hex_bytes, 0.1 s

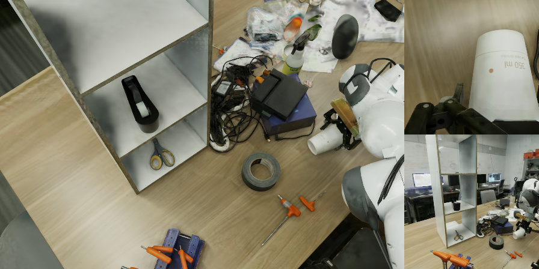R 441 1073 514, -39 90 -19, -41 1 91, 88. Camera 1115, -1 89 45, 100 1 0

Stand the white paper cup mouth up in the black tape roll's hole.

7FC8027FF800800800016
